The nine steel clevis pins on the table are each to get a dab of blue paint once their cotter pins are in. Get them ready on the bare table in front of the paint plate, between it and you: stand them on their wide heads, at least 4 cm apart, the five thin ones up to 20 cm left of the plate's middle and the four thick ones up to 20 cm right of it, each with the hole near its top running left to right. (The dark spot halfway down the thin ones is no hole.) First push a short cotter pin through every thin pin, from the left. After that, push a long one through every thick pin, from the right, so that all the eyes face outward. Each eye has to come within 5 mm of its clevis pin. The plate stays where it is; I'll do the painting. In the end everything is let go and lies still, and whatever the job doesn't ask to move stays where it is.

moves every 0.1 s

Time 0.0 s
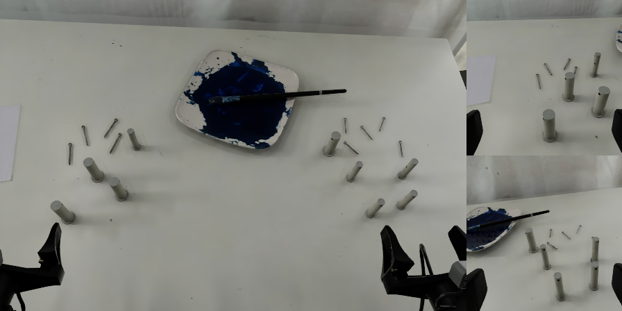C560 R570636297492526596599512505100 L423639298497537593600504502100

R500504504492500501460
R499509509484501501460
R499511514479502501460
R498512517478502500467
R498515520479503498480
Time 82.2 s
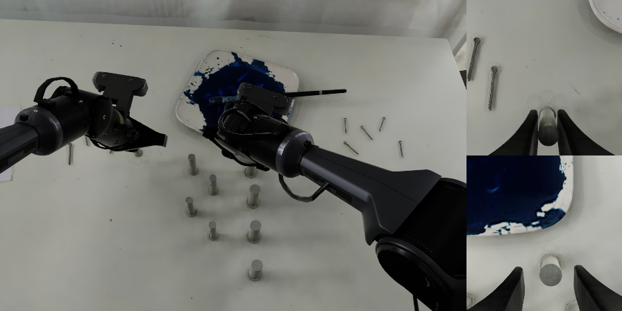C560 R511658342510592538593505464039 L455661348508593537598499481013

R506450494505498507500 L513482460500497499490
R507468495503498504500 L508490473
R513471494503497503500 L508490473
R519469494504495503500 L511490469501499499490
R523463495505494505500 L513489463
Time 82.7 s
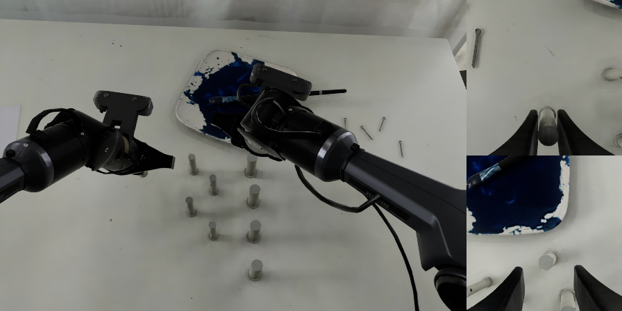C560 R515643340502590544594513469039 L460656334508593537599498483013

R516471498504496505500 L509491474
R519474498505494504500 L510493473501500498490
R525475496506493503500 L513493469
R531472495508491503500 L516493463502501498490
R522477498507493503500 L511495474
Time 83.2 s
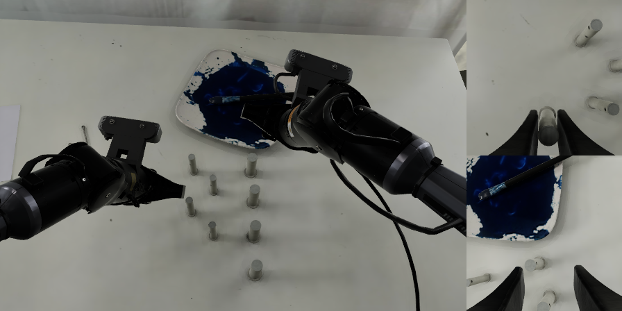C560 R525632338494586551596519479039 L465654321510592538598497482013

R525482497507493502500 L512498474501500498490
R530484496508492500500 L516501471
R538484494509491499500 L520502465500501498490
R527486497508493500500 L513501475
R528492496507494498500 L514507478499499500490
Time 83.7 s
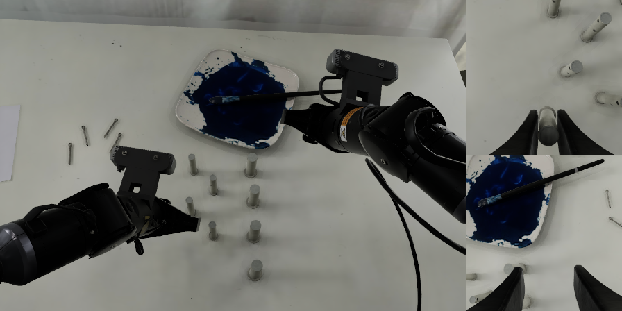C560 R537627336489581558598520491039 L472654309513591539598495481013

R532497495508494497500 L518513476499498502490
R540499494509494495500 L523517472498497503490
R528498497507496497500 L515515480498498503490
R526504497505496496500 L511519485499497503490
R528512497503497495500 L513524487499497503490
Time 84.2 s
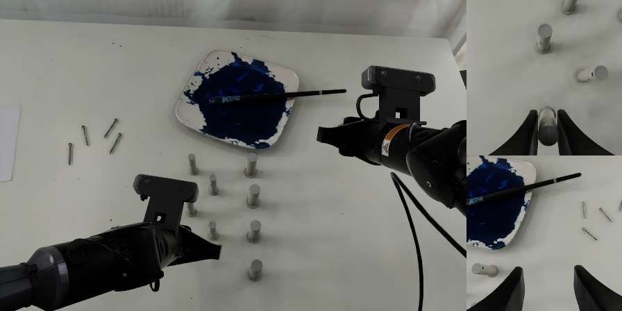C560 R550629333491577563599514498039 L479660300509592537598497483013

R535518495503497493500 L515530486499496504490
R524511497502498495500 L512522491500498502490
R519516498500498495500 L508511496
R518523499497498495500 L504503500
R519530499495499495500 L502501501
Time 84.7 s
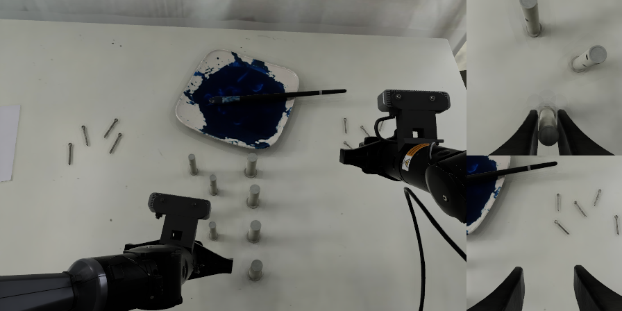C560 R561638331496579561600504501039 L482666297505592538599500486013

R514524499495499496500 L501502501
R509522500495500498500 L501502501
R506520501495500499500
R504521501495500499500
R504518500495500499500
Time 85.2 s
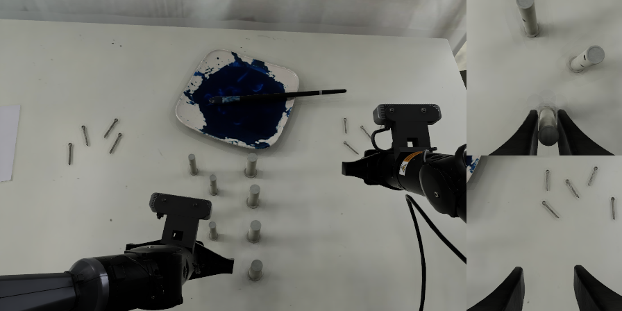C560 R564648330499584554600500502039 L483666297506592538599500485013

R503515500496500500500
R503511501497500500500
R502510501497500500500
R502509501
R502509501498501500500
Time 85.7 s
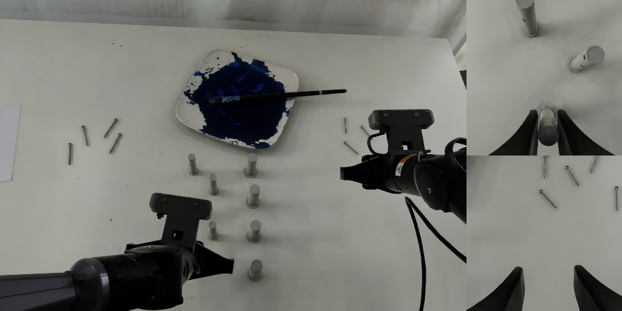C560 R565653330500587549600499503039 L483667297506592538599500485013

R502509501498501500500
R502507501
R502503501
R502501501
R502501501
R502501501
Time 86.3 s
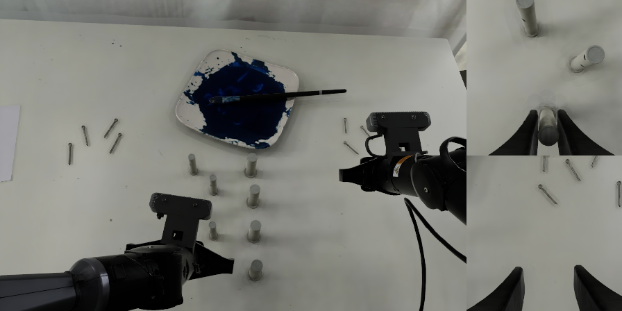C560 R565655330500588548600499502039 L483667297506592538599500485013

R502500501
hold
hold
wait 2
L500503500
L500506500
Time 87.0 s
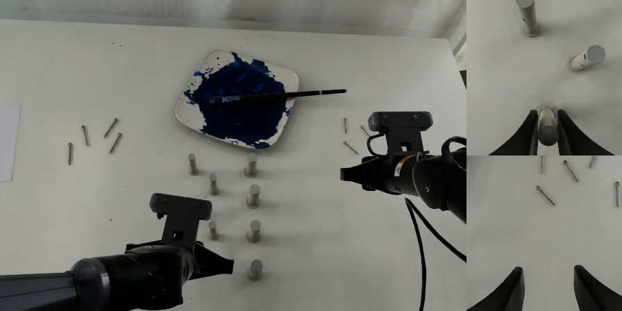C560 R565655330500588548600499502039 L483667297506592538599500485013

L500508499
L501508500
L501505500
L501502500
hold
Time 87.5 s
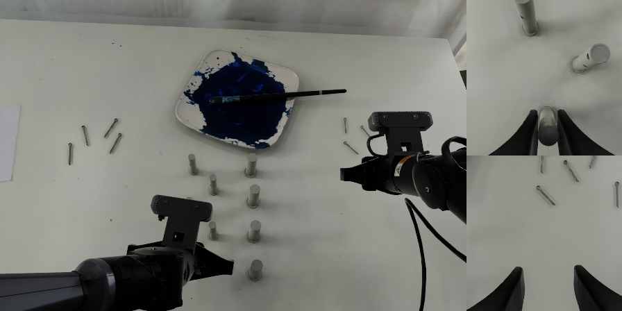C560 R565655330500588548600499502039 L483669297506592538599500484013

hold
hold
hold
L499501499499499500522
L499501499499499500522
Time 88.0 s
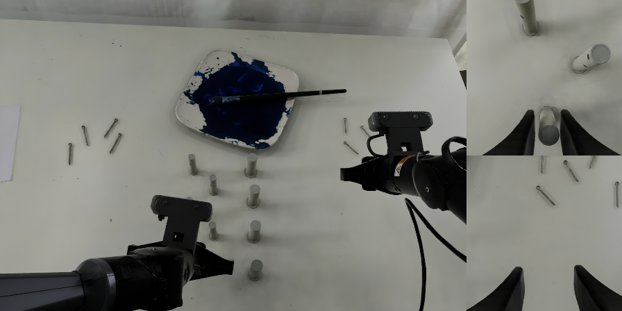C560 R565655330500588548600499502039 L483669297506592538599500485025

L499501499499500501515
hold
hold
hold
hold
